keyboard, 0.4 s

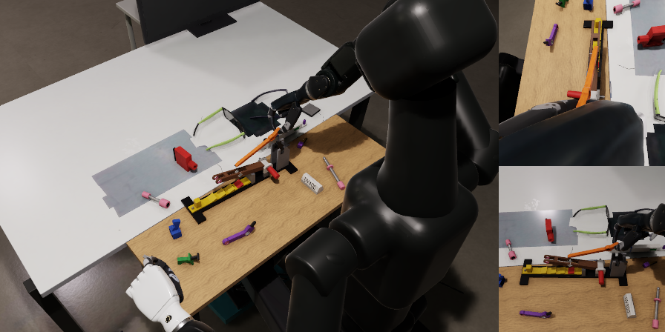R 76 895 946, -39 80 -45, -65 10 75, 9, tips -30 92 168, -32 128 174, -33 99 117, -52 101 114, -69 103 109. L -190 891 533, -13 49 86, -73 -64 25, 15, tips -7 92 172, -7 131 183, 6 98 122, 25 101 123, 44 103 122. Camera 1054, 0 74 68, 100 0 0

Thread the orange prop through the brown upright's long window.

R> a1 f4 s2 x9 L> x15
